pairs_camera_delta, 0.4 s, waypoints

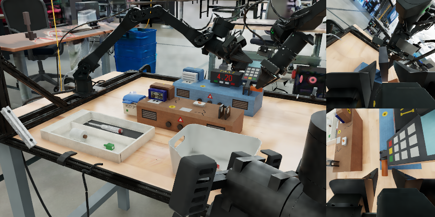R 325 -76 1012, -53 76 39, 52 -7 85, 31. L 307 -155 1071, 65 50 -57, -39 -42 -82, 38. Camera 426, -1 -92 -38

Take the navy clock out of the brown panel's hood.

R: position x=+17 y=-29 z=-15 rotation rx=-0.1 ry=+0.1 rz=+0.1 grip=+49 | L: position x=-21 y=-22 z=+17 rotation rx=+0.0 ry=-0.4 rz=-0.1 grip=+42
